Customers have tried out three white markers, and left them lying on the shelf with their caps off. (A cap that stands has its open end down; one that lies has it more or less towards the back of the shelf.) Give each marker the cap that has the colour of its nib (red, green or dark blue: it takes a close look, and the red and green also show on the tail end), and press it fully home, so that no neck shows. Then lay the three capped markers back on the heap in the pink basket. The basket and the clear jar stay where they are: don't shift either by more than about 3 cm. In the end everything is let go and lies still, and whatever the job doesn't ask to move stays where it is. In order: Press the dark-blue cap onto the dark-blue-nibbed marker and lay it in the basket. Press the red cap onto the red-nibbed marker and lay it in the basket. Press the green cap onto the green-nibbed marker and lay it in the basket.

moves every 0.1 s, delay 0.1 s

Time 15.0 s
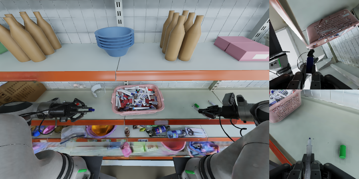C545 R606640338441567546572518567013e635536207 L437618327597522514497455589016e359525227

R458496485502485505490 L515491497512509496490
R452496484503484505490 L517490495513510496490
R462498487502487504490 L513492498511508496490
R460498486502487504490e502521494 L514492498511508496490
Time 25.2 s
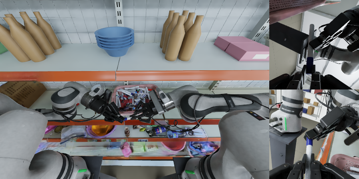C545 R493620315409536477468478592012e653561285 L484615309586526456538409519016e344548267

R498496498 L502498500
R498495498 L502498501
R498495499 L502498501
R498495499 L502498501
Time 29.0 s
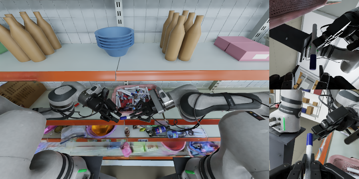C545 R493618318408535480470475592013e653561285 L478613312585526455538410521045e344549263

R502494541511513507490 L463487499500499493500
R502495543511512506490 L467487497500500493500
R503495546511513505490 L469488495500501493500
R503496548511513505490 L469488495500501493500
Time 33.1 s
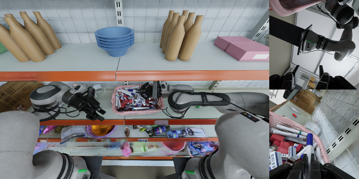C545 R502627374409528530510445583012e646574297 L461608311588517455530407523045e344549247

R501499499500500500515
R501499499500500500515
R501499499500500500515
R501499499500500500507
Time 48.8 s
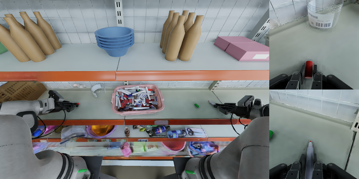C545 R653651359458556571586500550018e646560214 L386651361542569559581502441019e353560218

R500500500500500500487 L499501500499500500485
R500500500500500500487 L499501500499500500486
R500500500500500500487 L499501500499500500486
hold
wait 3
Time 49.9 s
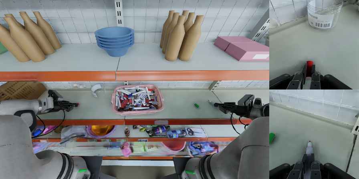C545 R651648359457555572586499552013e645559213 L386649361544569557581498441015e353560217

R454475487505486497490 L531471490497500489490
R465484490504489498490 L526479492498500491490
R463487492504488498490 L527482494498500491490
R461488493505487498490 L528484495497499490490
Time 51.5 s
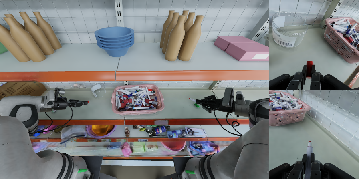C545 R606633354434548558556481580013e641556207 L414635354569556547571460442015e356561213

R455490497508485499490e504509504 L539490493491501489490
R465491499507489500490 L531493494492501492490
R463492500507488500490 L531493493491502493490
R460493499507487500490 L532493491490502493490
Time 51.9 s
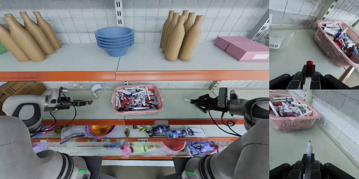C545 R595630352429546553547476585013e641556207 L423633353575552542566450443015e355561215

R454493498508485499490 L537491489489503492490
R463494499507488500490 L529492492491502494490
R461495499507488500490 L530492491491503494490
R459495498508487501490 L531492489490503494490
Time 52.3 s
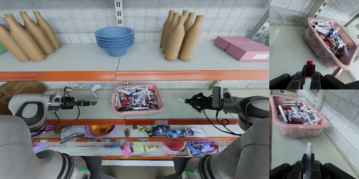C545 R584628351424545547537470588013e643557210 L432631350580549535560442445015e353561218

R453495497509485501490 L536491487489504494490
R462496498507488501490e510514514 L528492491491503495490e492491517
R461496498508488501490e511514516 L529492490490504496490
R459496497508487501490 L530492488489505496490
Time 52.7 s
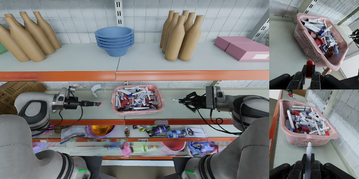C545 R573626350420543541527465590013e645558213 L439629346584547528554436446015e352561220

R453496496510486501490 L534493485488506497490
R463497498508489502490 L527495488490504498490
R462497498508489502490 L528495487490505498490
R460496498509488502490 L528495485489506498490
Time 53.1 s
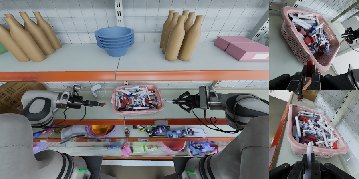C545 R561625347415542533515459590013e648559218 L448626343588544518547429448015e349561226

R453495497510486502490 L532494483488507498490
R462496499509489502490e512514527 L525496487490505499490
R461497499509489502490e513514531 L527495487490506499490
R459498497509488502490 L529495486489506499490
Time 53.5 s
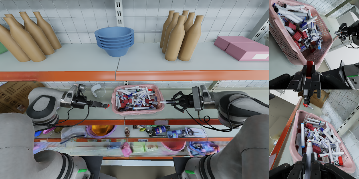C545 R551623345412540526505453588013e651561223 L455625339590542509541424450015e347560230

R453497494510486502490 L533494484488507499490
R463498497508490503490 L526495488490505499490
R462498497508490503490 L528495488490506499490
R460498497509489503490e509515539 L529494487489506499490
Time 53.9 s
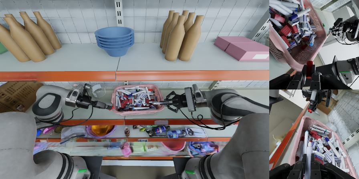C545 R538622342409539518494446584013e655563234 L464623334591541498535419453015e345560238

R454497495510487503490e510515547 L533493486488507498490
R462498497508489503490 L527494491490505499490
R460499495508489503490 L529494492491505498490e495498538
R460499495508489502490 L529494493490505498490e496498541
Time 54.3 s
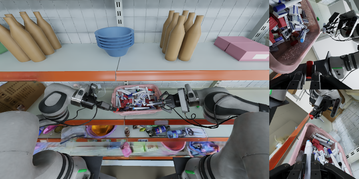C545 R527621340408537510485440579013e657564244 L472621329592538488530415457015e343561246

R460500496508489502490e503513549 L529495493490505499490
R463500497507490503490 L526497495491504500490
R467501498506492502490 L524499499493503501490
R473502500504494502490 L521499503494501500490
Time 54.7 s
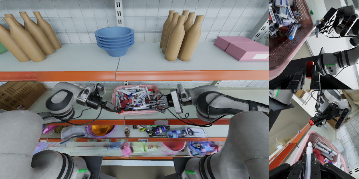C545 R517620337407536503477435573013e658565255 L479619325591534479524411461015e342561255

R478502501504495502490 L518499506495500500490
R482503501503496502490e498506527 L516499507495499500490e501497527
R485503502502497502490e498504524 L514500507496498500490e501495525
R486503502502498502490 L512501507496498501490
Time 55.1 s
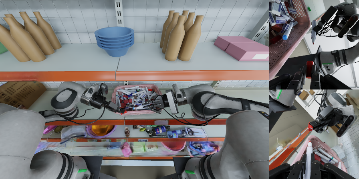C545 R511619335407536500474432569013e658565263 L484618324591532475522410463015e342562261

R487504502501498502490 L511502506497499502490
R488505501501497501490 L510503506497499502490
R488506501501497501490 L510503506497499502490
R491507502 L508503507498498502490
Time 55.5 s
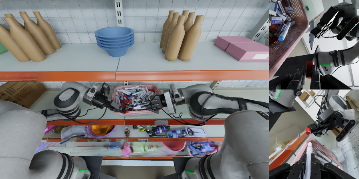C545 R508618335406535499474431568013e657565267 L486618324591531473521409465015e342562265

R494507503 L506503507498497502490
R496507503e498500512 L505502507498497502490e502491512
R498506503e498500509 L504502507498497502490e502491511
R498506503 L504503506498497502490
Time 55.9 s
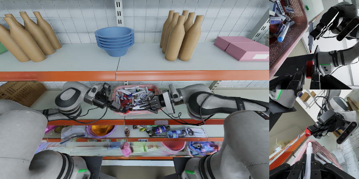C545 R506618334406535498473431567013e657565269 L487618325591531473520408465015e343562267

R498507503 L503504504499498503490
R498506502 L501505502499499503490
R498505502 L499505500
R499503501 L497504499
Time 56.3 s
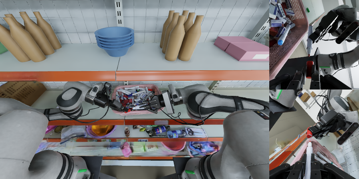C545 R506619335406534498473431567013e657564271 L489618326591531474522408467015e343561269

L497502499
L498501499
hold
L501498499
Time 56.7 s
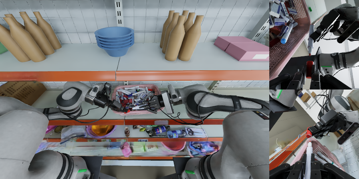C545 R505620335406534497473431567013e657565272 L488619326591533474524409467015e343559269

L501498499
L501498499
L501498499
L501498499
L501498499
L501498499
L501498500
L501498500
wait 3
R500498499
R499498498
R499499498
hold
hold
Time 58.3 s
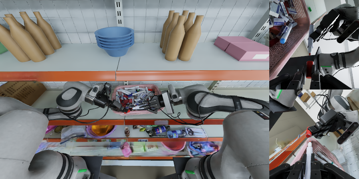C545 R506620335406534498473431567013e657565271 L488619326591532474523409467015e343559269

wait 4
R499500498
R498501495
R497501494
R495501494
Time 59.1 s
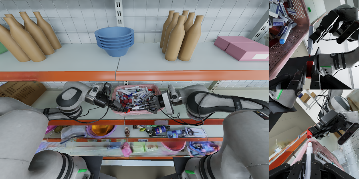C545 R505620335406534497473431567013e657565271 L488618326591532474523408467015e343560269

R494501495
R494501496
R496503498
R497504499
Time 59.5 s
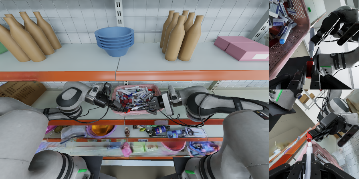C545 R504619333405532498475431568013e657565271 L488618326591532474523408467015e343560269

R498505500
R498505500
R498505500
R498505500
R498504500
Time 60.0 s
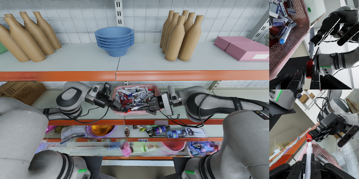C545 R504619333406533498474430567013e657565272 L488618326591532474523408467015e343560269

R499503500
R500502501
R501501502
R501500502
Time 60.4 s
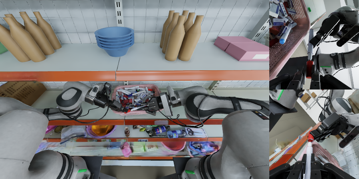C545 R503620332406534497473430566013e656563274 L488619326591532474523408467015e343560269

R501500502
R501499502
hold
hold
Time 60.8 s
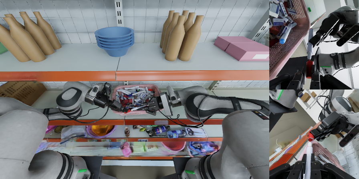C545 R504620333406535498473431567013e656563274 L488619326591532474523408467015e343560269

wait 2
R499497500
R498496500
R496496499
R494496498
R491496496
R488495495
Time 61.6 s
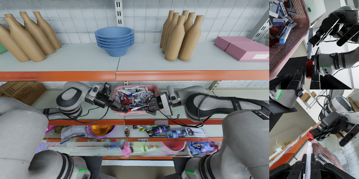C545 R503620333406535498473431567013e656563274 L488619326591532474523408467015e343560269

R486495494 Le501494503
R485496493 Le501493503
R482496488500499501490 L502498501
R479494484499498501490 L505497503500499499490
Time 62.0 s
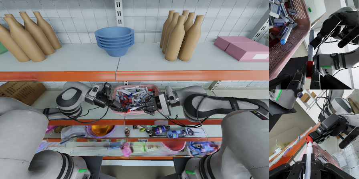C545 R501619332406534497473431567013e655563277 L488619326591532474523408467015e343559269

R478492480499497502490 L508495505501499498490
R479490478498496503490 L511493508501498497490
R477488474498495504490 L514491510501497496490
R477487472498494505490 L515490512501497495490
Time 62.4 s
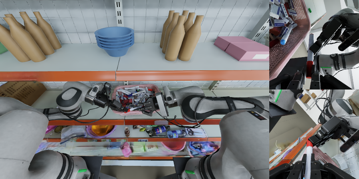C545 R498619331406534497473431567013e654562282 L488619327591532475523408467015e343559269

R477487472498494505490 L515490512501497495490
R477487472498494505490 L515490512501497495490e502503515
R481490476498495504490 L512492509501498496490e502500514
R484491480499496503490 L510494507501499497490
R487493482499497502490 L508495505501499498490
